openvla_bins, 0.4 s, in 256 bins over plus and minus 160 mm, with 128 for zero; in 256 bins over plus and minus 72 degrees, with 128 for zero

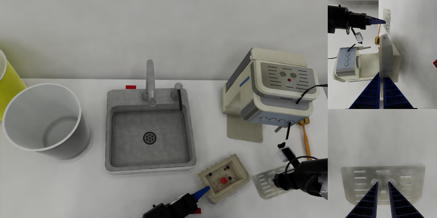R 421 263 819, -14 26 96, 95 -23 20, 23. L 145 270 736, 86 -33 39, -22 47 86, 8. Camera 827, 9 -41 -91

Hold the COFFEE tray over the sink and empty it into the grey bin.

128 128 128 128 128 128 55 128 128 128 128 129 128 0
